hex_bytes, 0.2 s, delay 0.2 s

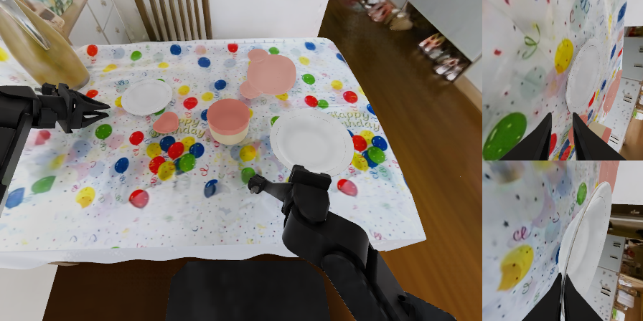R 139 420 214, 24 52 82, 15 -85 50, 2. L -369 430 407, 57 62 53, 44 -78 44, 22. Base. Camera 473, 0 86 50, 100 0 0

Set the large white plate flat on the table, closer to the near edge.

80D7A08367F280B7DFFFF800800800800800800C2E800800800
